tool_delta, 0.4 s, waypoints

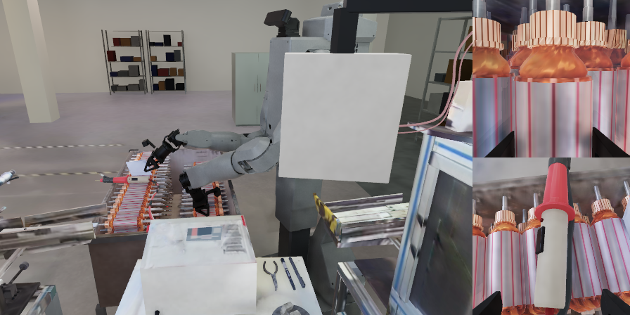R -438 583 1459, -72 69 -3, -2 2 100, 67. L -143 761 1338, 33 91 25, 13 22 -97, 47. Camera 747, 0 34 94, 100 0 0

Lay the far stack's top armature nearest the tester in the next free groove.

R500500500500500500501 L503501505499501499461
